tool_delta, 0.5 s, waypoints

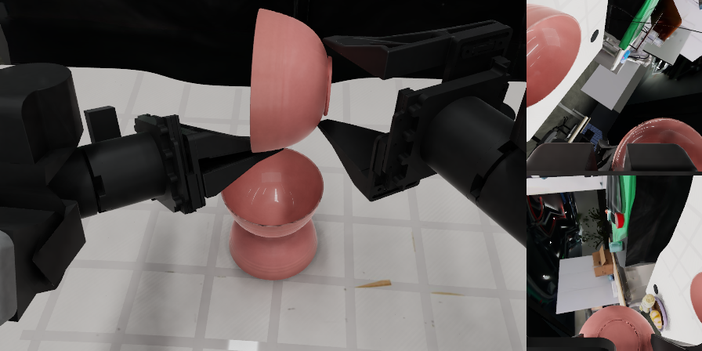R 50 257 308, -43 15 89, -2 98 -17, 74. L -3 305 290, 86 19 48, -11 -84 54, 3. Camera 544, -2 76 65, 100 3 0

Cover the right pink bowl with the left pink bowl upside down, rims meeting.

R500499500500500500463 L501500500500500500497
